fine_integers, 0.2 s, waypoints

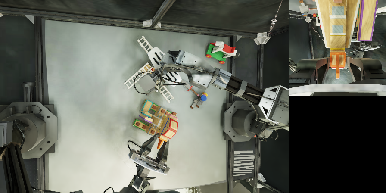R 232 -15 59, 0 0 -100, -75 -66 0, 42. L -23 -2 163, 89 -45 0, 45 89 0, 31. Camera 144 198 711, -3 -24 -97, 1 -97 24
23151,-1484,5934,-28590,12908,27,4165,-2277,-201,16300,3665,15356,-3712,3085

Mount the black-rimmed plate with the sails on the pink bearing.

23158,-1891,5619,-28690,12949,15,4106,-2271,-187,16298,3656,15353,-3695,0
